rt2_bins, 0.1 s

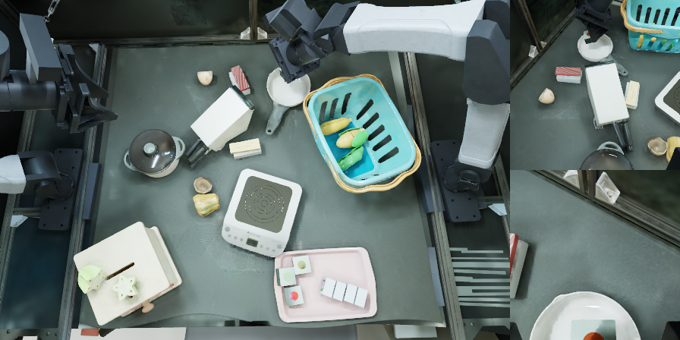R 270 -94 67, 43 25 -87, 50 -87 0, 33. L 96 272 252, 35 -72 -60, -90 -43 0, 47. Camera -184 0 768, 28 1 -96, -2 -100 -1

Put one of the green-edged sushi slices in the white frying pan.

0 128 128 125 128 128 128 177 128 128 128 128 128 128 93
